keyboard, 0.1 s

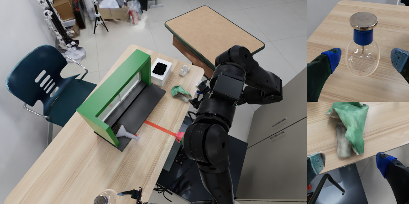R 235 837 524, -50 67 54, 71 -4 70, 72. L -146 761 -23, -93 27 24, 25 0 97, 72. Camera 902, 0 87 50, 100 0 0

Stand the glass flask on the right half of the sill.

L> a5 f1
